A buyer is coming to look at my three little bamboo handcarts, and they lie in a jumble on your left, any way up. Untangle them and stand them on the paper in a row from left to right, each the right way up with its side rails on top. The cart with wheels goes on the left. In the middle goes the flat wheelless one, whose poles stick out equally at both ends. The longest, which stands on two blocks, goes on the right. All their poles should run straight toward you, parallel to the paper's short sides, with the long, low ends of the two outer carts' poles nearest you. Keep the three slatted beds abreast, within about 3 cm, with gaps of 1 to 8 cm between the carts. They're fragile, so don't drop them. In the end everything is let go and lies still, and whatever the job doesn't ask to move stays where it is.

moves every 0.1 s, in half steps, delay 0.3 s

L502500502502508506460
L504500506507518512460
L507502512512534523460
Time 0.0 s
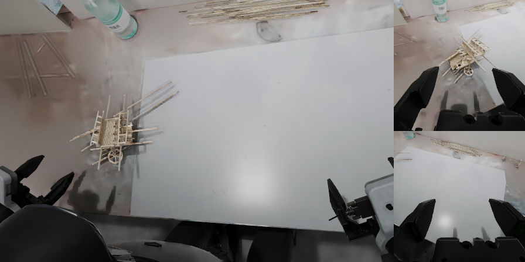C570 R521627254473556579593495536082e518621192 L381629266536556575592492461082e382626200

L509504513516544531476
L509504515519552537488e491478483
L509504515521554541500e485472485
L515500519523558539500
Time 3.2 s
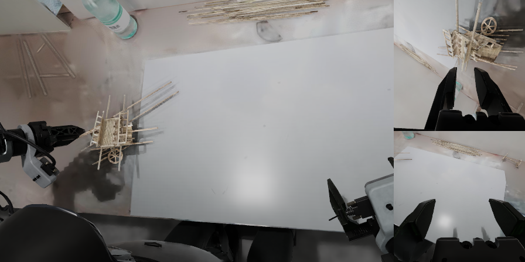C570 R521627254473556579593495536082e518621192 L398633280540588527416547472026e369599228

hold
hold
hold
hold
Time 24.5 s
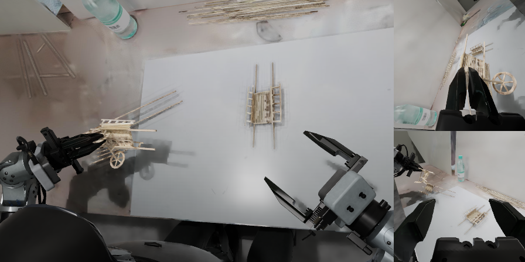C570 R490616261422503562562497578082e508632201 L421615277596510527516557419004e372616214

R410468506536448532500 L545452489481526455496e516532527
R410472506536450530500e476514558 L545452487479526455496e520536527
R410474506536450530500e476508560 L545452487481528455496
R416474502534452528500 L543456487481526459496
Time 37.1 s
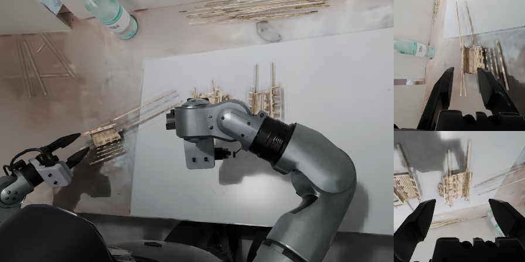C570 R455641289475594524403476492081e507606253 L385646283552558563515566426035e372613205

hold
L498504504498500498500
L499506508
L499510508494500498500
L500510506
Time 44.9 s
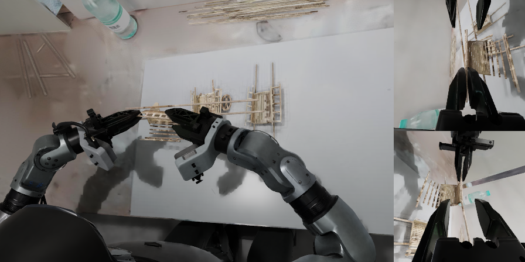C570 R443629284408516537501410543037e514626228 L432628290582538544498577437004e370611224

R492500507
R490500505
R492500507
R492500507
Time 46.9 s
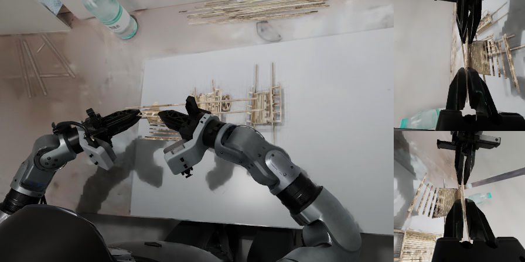C570 R438631287408516537501409542005e510628231 L432627291581538544498578437004e370611224

L502500498500502500532
L502500498502502500532
L500500500502500498524
L498498504502498498505
L498498504
hold
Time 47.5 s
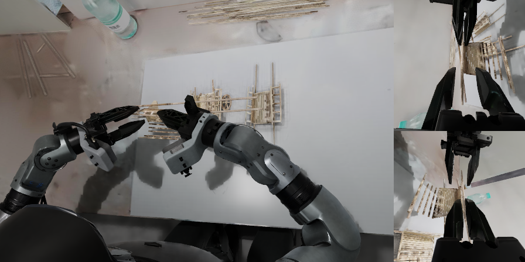C570 R438630287408515537501409541005e510628231 L432628290582538543497578437034e370611224

hold
L483492493
L469486486
R518504501496508506496 L456474479
R534508502493516513496 L454466477
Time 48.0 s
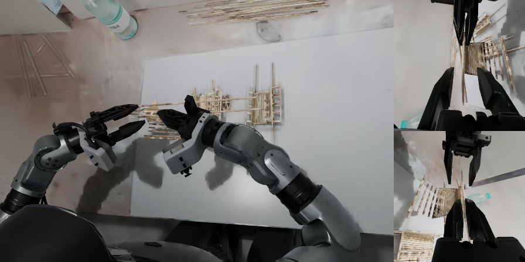C570 R438630287408515537501409541005e510628231 L432628290582538543498578437034e370610223

R568510503486534523496 L471472486
R591510508480544531496 L488478495506502498500
R609510511477552538496 L500486500
R611506512477554540496 L500494500
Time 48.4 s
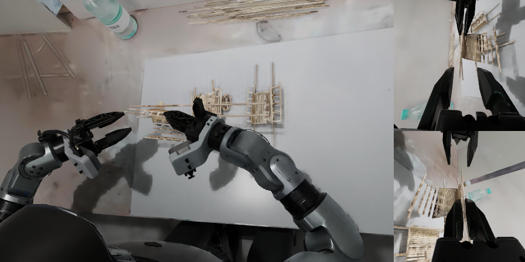C570 R444633287411512545511412545005e512629224 L424626286581538544498577436034e369607218

R613506510477554538496
R613508510477554538496
R613512508477554538496
R613514508475554538496
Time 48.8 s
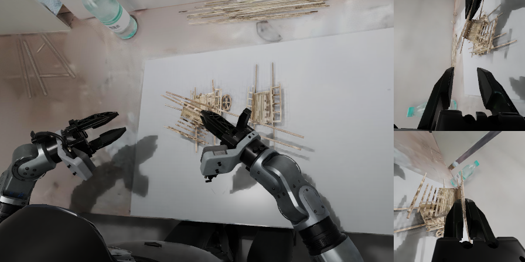C570 R463637287429503570545426550005e514629210 L423624286582537544498578437034e369607218

R615516506475554538496
R615518506475554538496e475504460
R615520504473554540496e472508468
R615522504473554540496
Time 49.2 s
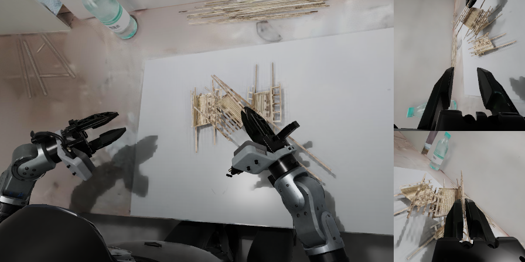C570 R483640287455503589575446539005e512629199 L423624286582537544498578437034e369607218

R614526500471554538496
R616528500471554538496
R608532497470550536496
R602534497472548534496
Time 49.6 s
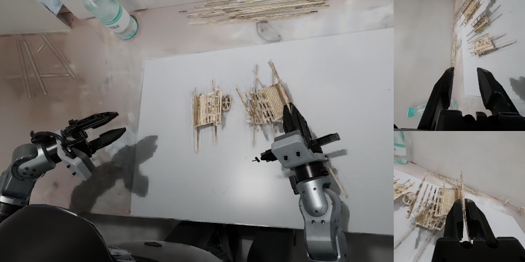C570 R502644288485510598594471517005e509630195 L423624286582537544498578437034e369606218

R574542495480536525496
R552550494485524517497
R530554494489512509497
R516546495494506502497
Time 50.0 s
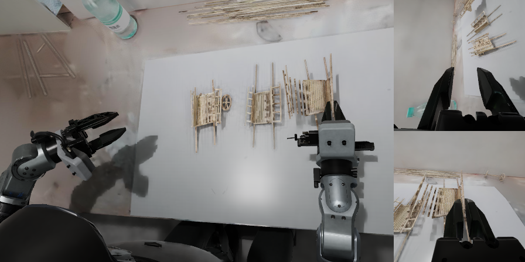C570 R517647288508522597599490494005e508631196 L423624286582537544498578437034e369606218

R504534498
R498528498
R496520498
R496516498
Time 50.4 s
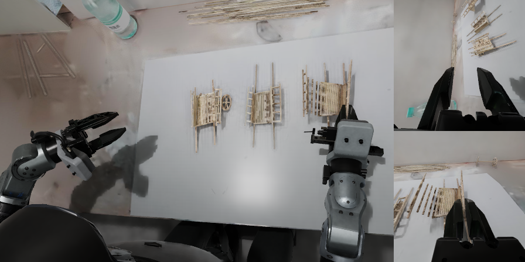C570 R523655287515527595599496485005e507632198 L423624286582537544498578437034e369606218

R496510498
R496508498
R496504498
R496504498
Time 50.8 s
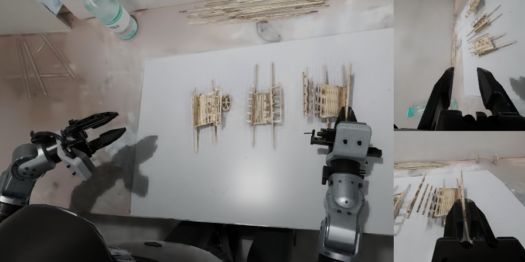C570 R523658287516527595599496485005e506633198 L423624286582537544498578437034e369606218

R496504498
R496504498
R498504498
hold
hold
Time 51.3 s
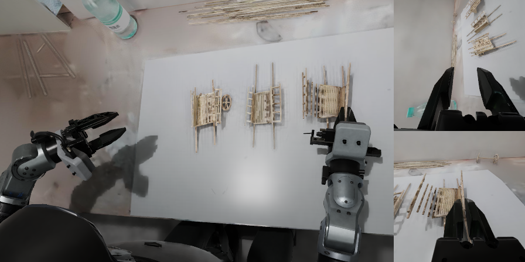C570 R522658287515528595599496486005e506633198 L423624286582537544498578437034e369606218

hold
R502500498498500500532
R500500500500500500532
R500500500500500500523
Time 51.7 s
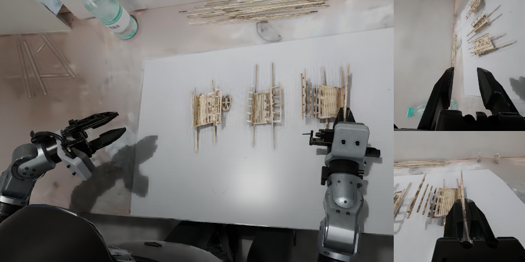C570 R522658287515528595599495486005e506633198 L423624286582537544498578437034e369606218

R500498500500500500505
hold
hold
hold
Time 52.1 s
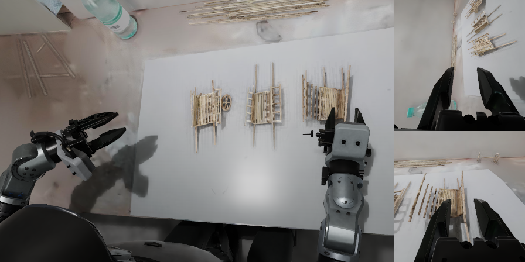C570 R522658287515528595599495486034e506633198 L423624286582537544498578437034e369606218

R499494490
R499488480
R496482474
R496480476
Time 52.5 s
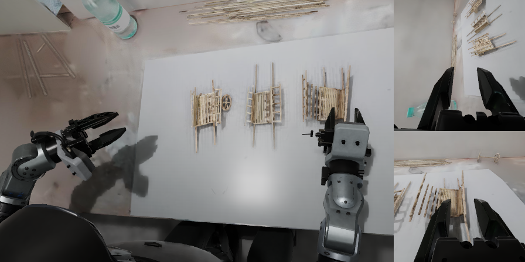C570 R522658286514529595599495487034e506632197 L423624286582537544498578437034e369606218

R496482478
R497484480
R499488486
R496466470
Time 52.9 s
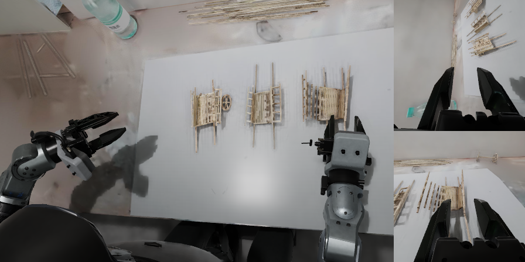C570 R521656281514529595599495487034e506631193 L423624286582537544498578437034e369606218

R495444450
R493448460
R495468486
R500490502
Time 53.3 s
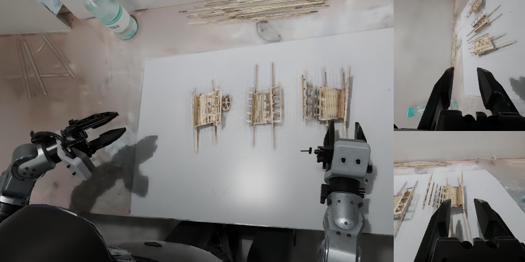C570 R521652276515529595599495486034e505629189 L423624286582537544498578437034e369606218

hold
hold
hold
hold
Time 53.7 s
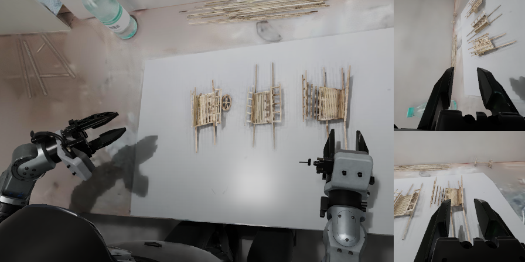C570 R520648274514528595599495487034e505626185 L423624286582537544498578437034e369606218

hold
hold
hold
hold
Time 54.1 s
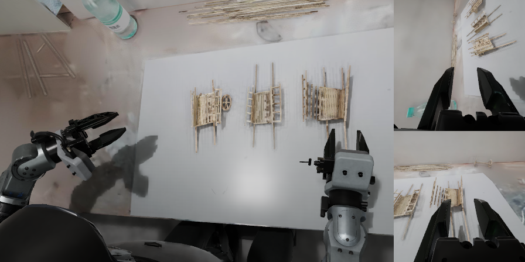C570 R520648274514528595599495487034e505626185 L423624286582537544498578437034e369606218

hold
hold
hold
hold
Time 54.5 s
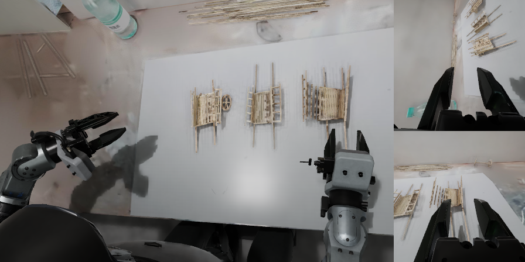C570 R520648274514528595599495486034e505626185 L423624286582537544498578437034e369606218

hold
hold
hold
hold
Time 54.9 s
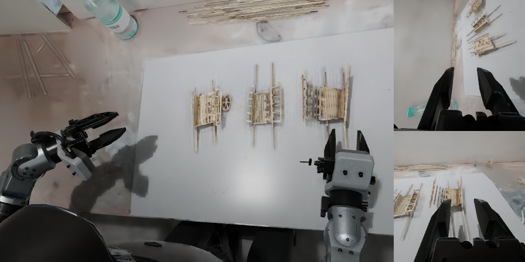C570 R520648274514528595599495486034e505626185 L423624286582537544498578437034e369606218

done
